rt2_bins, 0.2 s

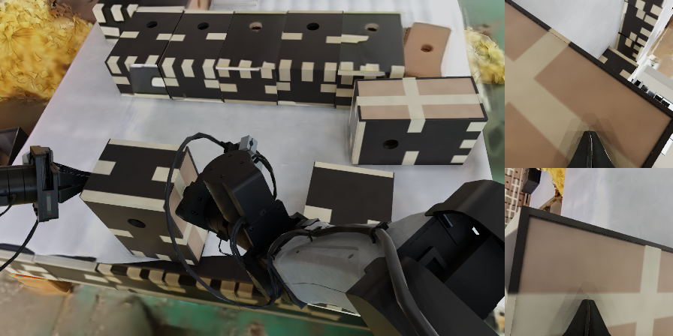R 329 219 175, 46 78 -42, 15 -54 -83, 0. L 327 376 182, 56 -65 -52, 67 -2 74, 0. Camera 59 3 659, 55 22 -81, 22 -97 -11

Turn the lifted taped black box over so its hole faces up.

0 128 134 132 128 121 139 255 134 122 128 123 126 127 254
